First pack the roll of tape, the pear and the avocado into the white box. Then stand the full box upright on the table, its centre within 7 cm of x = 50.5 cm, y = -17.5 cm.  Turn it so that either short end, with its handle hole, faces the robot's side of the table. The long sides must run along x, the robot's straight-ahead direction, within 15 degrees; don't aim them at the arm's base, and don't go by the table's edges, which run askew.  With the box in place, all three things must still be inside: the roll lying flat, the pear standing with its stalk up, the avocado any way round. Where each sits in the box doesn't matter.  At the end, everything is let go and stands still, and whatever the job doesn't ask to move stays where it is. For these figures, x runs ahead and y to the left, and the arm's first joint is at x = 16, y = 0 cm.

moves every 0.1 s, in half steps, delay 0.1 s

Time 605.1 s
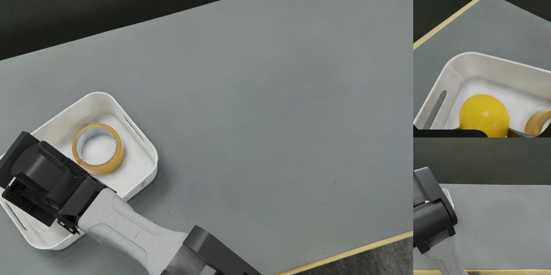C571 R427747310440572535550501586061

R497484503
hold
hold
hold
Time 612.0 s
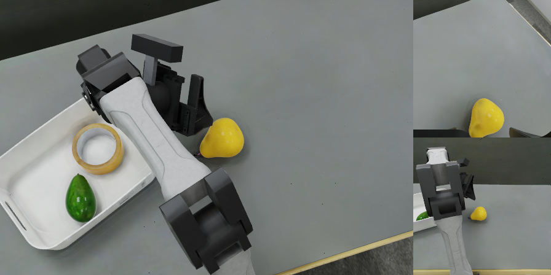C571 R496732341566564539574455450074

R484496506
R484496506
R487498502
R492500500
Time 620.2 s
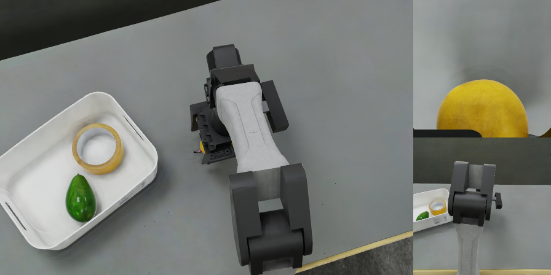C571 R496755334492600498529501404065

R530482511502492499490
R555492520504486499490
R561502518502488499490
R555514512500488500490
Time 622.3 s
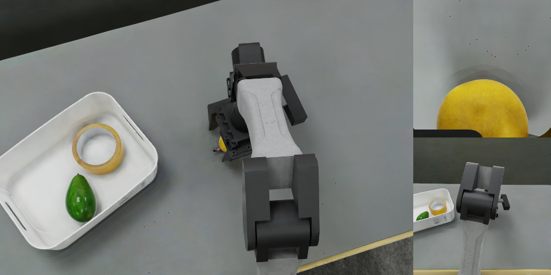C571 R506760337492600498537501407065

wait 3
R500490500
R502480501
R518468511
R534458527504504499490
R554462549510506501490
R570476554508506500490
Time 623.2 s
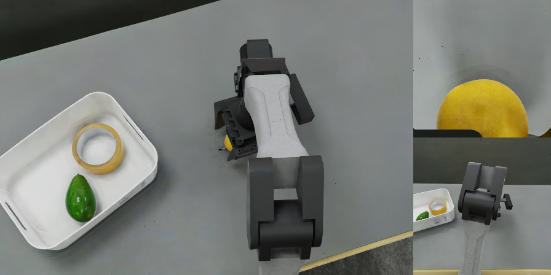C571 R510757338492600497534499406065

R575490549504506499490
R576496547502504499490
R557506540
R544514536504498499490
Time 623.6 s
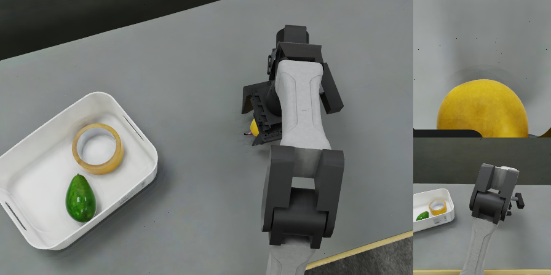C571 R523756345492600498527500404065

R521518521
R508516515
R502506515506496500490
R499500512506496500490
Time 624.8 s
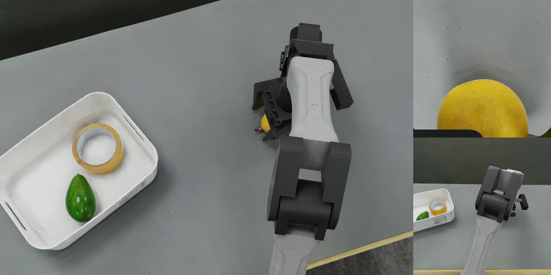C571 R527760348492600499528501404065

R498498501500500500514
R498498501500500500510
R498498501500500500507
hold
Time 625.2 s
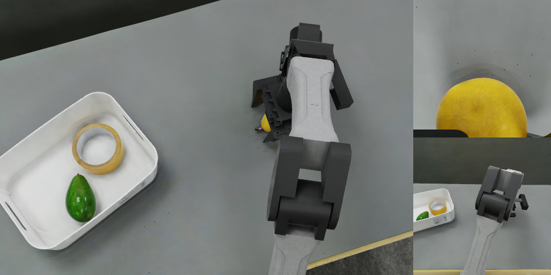C571 R527760348492600499528501404075

R498484501
R499472502
R501434504505494497500
R501400511511488497500
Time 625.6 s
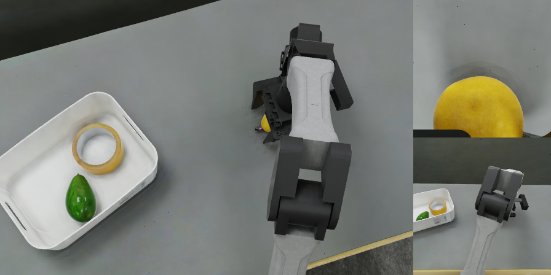C571 R527759347492600497528499404074

R506390516522462490500
R508390517532438484500
R509410513531414478500
R507430506527400472500
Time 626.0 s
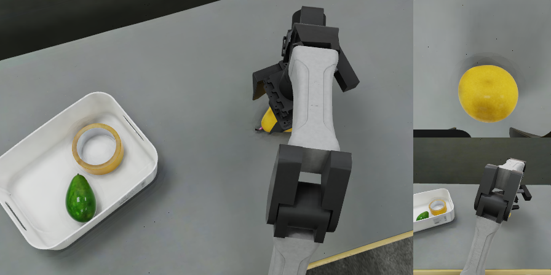C571 R528747348495600502545504411074

R510454503520392468500
R513466500513388464500
R517466507511388464500
R518464509509388461500
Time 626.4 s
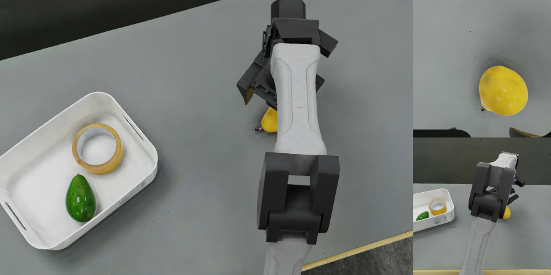C571 R527745347505600507584500446074

R519464512505388460500
R520464510501390461500
R522464504493392458500
R522468502490394457500
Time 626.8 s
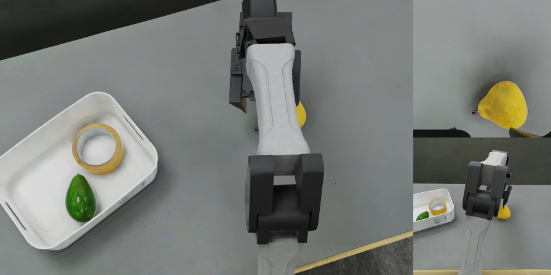C571 R528744349516598513599484499074

R521472500485398458500
R518472501483402458500
R518470501481406459500
R518468503481408459500
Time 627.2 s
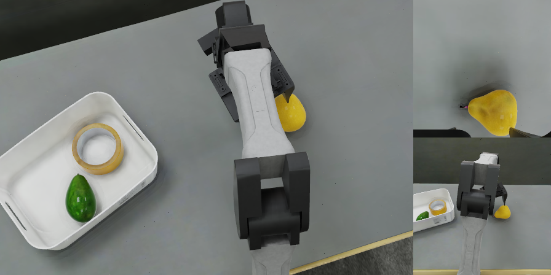C571 R530744349527595515582469549074

R517466505476410460500
R517464505474412459500
R515466506472412461500
R515466506469410462500
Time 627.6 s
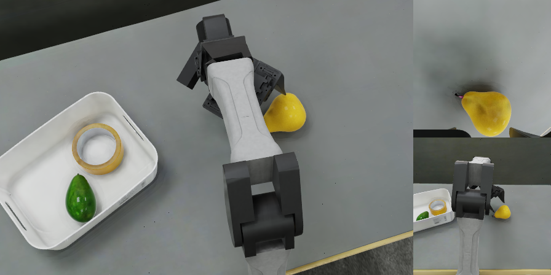C571 R532744348537592516545467583074

R513466506465412463500
R510466507465412463500
R506468508468422468500
R504470507471432471500
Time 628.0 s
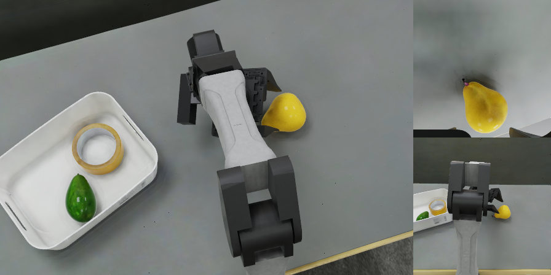C571 R534744348546588516501481598074

R502470507479448479500
R500470506486462483500
R498472506495476490500
R497474503499486496500
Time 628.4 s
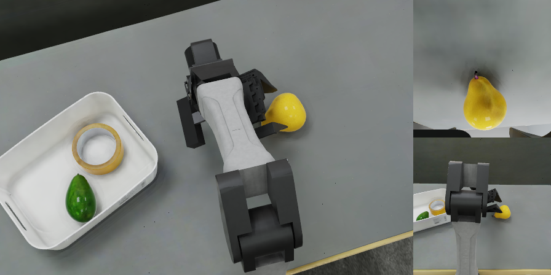C571 R535743349550585516476496597074

R496476501502492499500
R496476499504494499500
R496476499506496500500
R496476499506498500500
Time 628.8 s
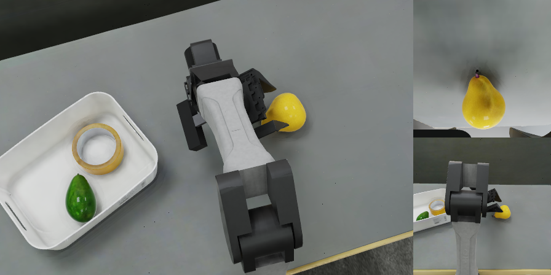C571 R535743349551585516472498596074

R496480501
R498488501
R498496499
hold
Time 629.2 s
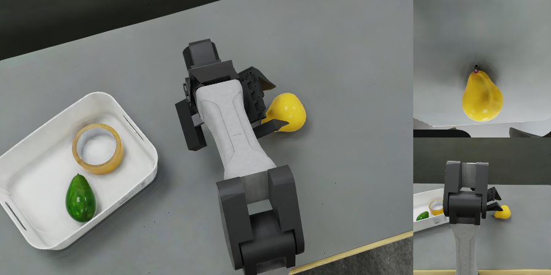C571 R534740349550584519471496596074

hold
R496506499
R491512495
R482534491
R475554486499502502500
R482560489
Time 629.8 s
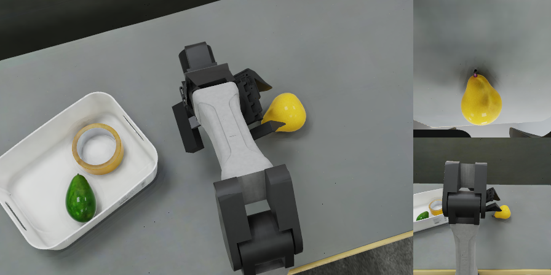C571 R532742349550584521469495595074

R496564493
R516566501495504503500
R532570503491504502500
R535568502489504501500
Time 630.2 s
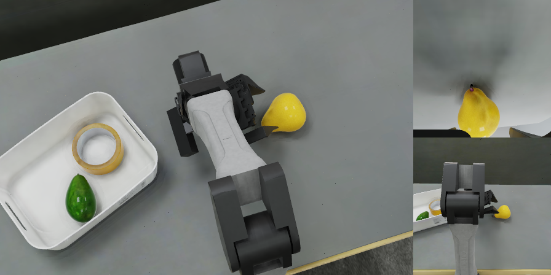C571 R530747350549584525469490595074

R538568499485504500500
R528560496485502500500
R520556495487500500500
R516550494487500500500
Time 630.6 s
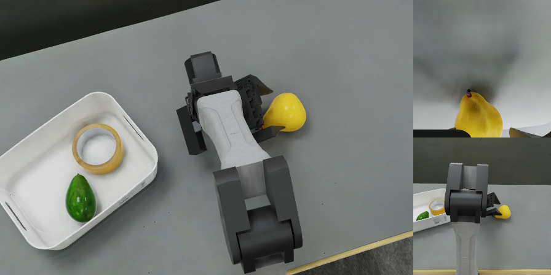C571 R534751351550583524471490595074

R512546493487500500500
R511544491487502500500
R511542491487502500500
R511542491489502501500
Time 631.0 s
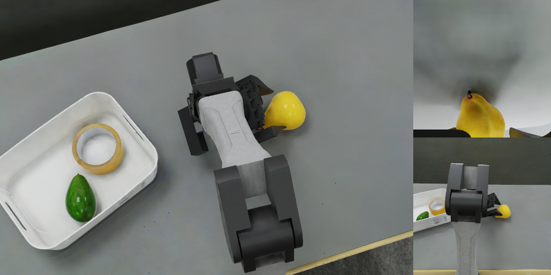C571 R535751351550583524470490595074

R510542493489502501500
R509534492489502501500
R504520495493500502500
R501506498
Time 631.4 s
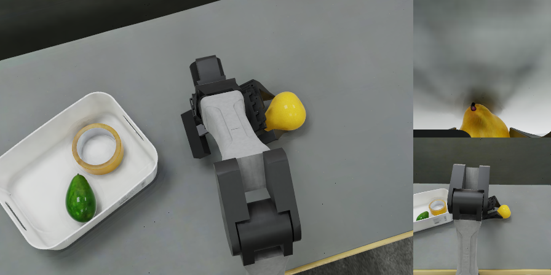C571 R536756351550584520471495595074

hold
hold
hold
hold
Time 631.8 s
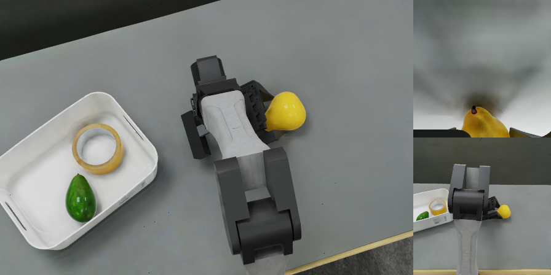C571 R536757350549585519470495595074

R500498500500502500493
R500498500500502500493
R500496500502502501487
R500496500502500501487
R500486500502500499487
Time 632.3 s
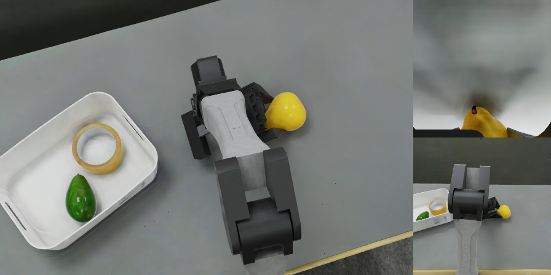C571 R536757350549585519470495595063

R500476500500500500487
R500468500502502501493
R498458506504500499493
R496458515510500501493
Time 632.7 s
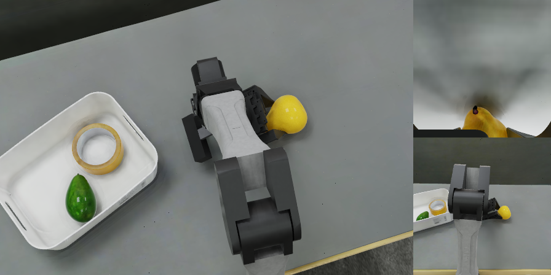C571 R537757348550585516470500595061

R496460520512500501490
R496460522514500502490
R496462522514500502490
R496462520514500502490
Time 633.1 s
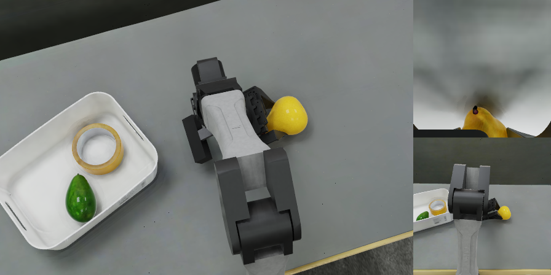C571 R537757348550585515470501595061

R496462520514500502490
R495464517512500501490
R496474513510500501490
R498488506
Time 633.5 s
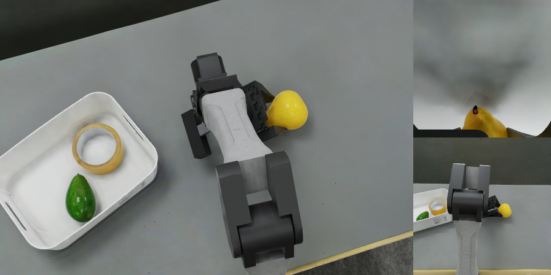C571 R536753350549585519470496595061

hold
hold
hold
R498494499498502499490
R498488499498502501490
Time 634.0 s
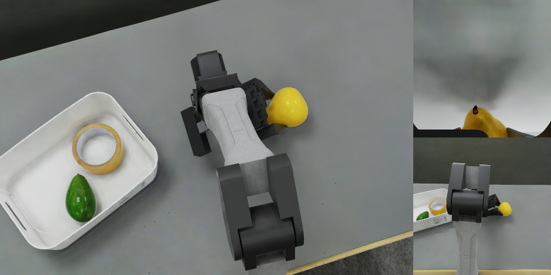C571 R536751350549585520470495595061

R484484504496512515490
R469484506494522529490
R448494514493536552490
R435518514491548568490
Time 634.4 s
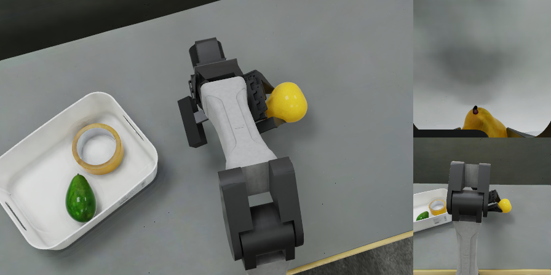C571 R534744351544588516476495597061

R428540510489556580490
R421546506491558587490
R416542503496560591490
R413538499498558593490
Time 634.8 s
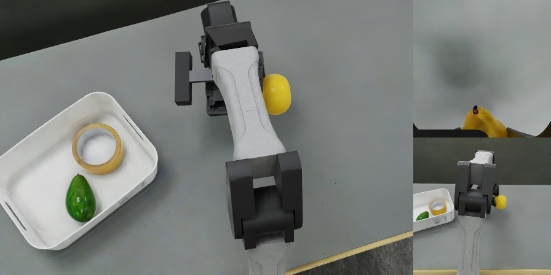C571 R525742355512599511504489599061

R413534499504558593490
R412524503510558593490
R412512487513556591490
R412498481518556589490
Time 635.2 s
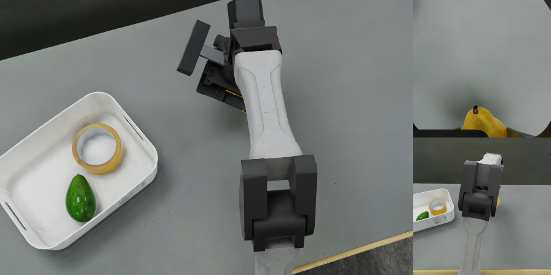C571 R515746360473593525538486592060

R414492479523554586490
R419498472521554583490
R422510467521552579490
R425522464519552576490
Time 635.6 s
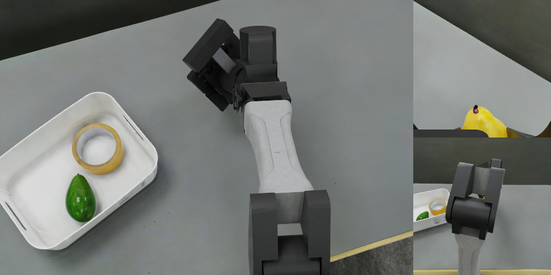C571 R504740366451561562567480572060

R425532464520550568490
R427540466519550562490
R443546473515548550490
R463554485509546540490
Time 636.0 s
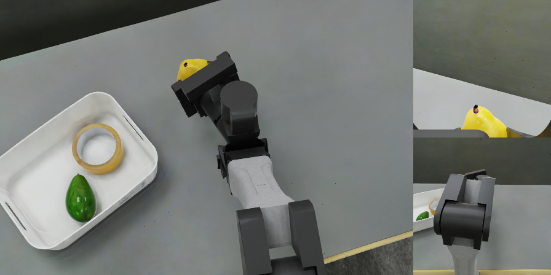C571 R491734365452518586585488551060

R484574491497538526490
R498580491491530516490
R507574492490522507490
R507574492487514502490
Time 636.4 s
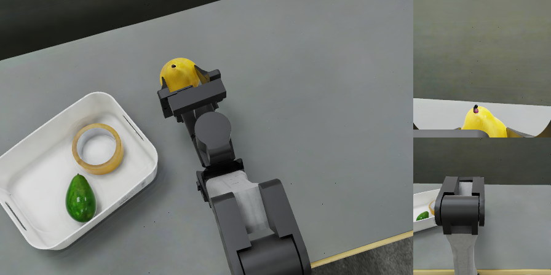C571 R486735365465502594594498535060

R505582489484506499490
R502584486486502498490
R499580483486500498490
R499578483484500497490
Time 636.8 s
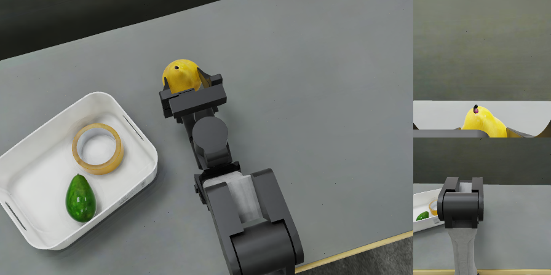C571 R487739366469501595595499531060

R499566483486500498490
R496556484488498499490
R496554484487498496490
R497554482487498496490
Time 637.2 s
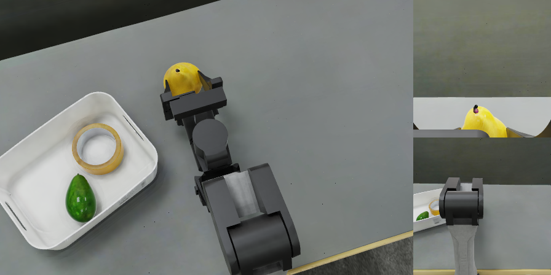C571 R487742366469502595595499531060

R496552484487498496490
R496552484487498496490
R496544484488498497490
R497528489492498498490
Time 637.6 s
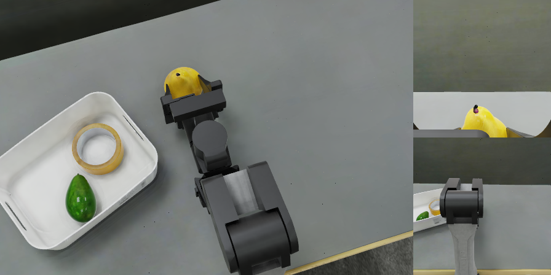C571 R487746365469505595595499531060

R497512495
R498504499
hold
hold
